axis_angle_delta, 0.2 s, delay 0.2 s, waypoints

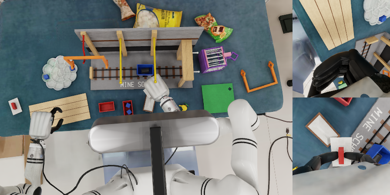R 387 -44 72, 10 12 -99, 85 51 14, 10, tips 3 104 112, -13 116 144, -18 70 92, -34 75 80, -51 77 69. L 299 354 141, 30 -51 -81, 91 -10 40, 26, tips -2 98 118, 17 123 146, 20 69 88, 37 74 78, 53 78 69. Camera 193 3 1127, 15 -1 -99, -10 -100 0

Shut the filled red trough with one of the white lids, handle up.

right position: -1.0 2.0 0.1; rotation: 0.03 -0.12 0.99 12.1; gripper: 0.0; thumb: 0.0 0.0 0.0; index: 0.0 0.0 0.0
left position: 0.0 0.0 0.0; rotation: 0.35 0.40 0.85 0.1; gripper: 3.2; thumb: 0.0 0.0 -0.1; index: 0.0 -0.1 0.0
